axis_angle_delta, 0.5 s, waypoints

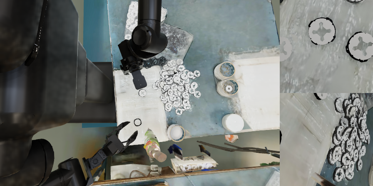R 203 -224 44, 66 56 -51, 64 -77 0, 52. L 209 67 58, 0 -1 -100, -94 -35 0, 48. Camera 245 -121 837, 0 9 -100, 100 0 0

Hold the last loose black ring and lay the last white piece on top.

right position: 2.7 2.2 -2.6; rotation: 0.68 0.73 0.07 0.1; gripper: 5.2
left position: 0.0 -0.1 -4.3; rotation: -0.02 -0.26 0.97 0.1; gripper: 4.8
